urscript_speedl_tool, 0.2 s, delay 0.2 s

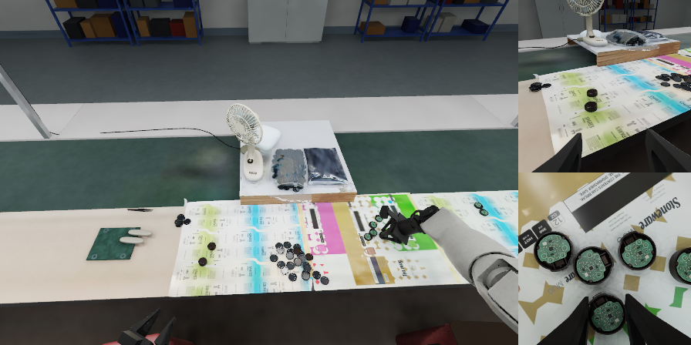R 486 886 519, -40 88 26, 54 -1 84, 29. L -256 772 197, 42 9 90, 91 -1 -42, 49. Base. Camera 900, 0 72 69, 100 0 0

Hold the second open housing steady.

speedl(in_tool([0.058, -0.022, -0.088, 0.12, 0.08, 0.07]), a=5) # right
rq_move(201) # right
speedl(in_tool([0.006, 0.020, 0.077, -0.08, 0.05, 0.10]), a=5) # left
rq_move(113) # left
set_base([0.001, 0.001, 0.01])
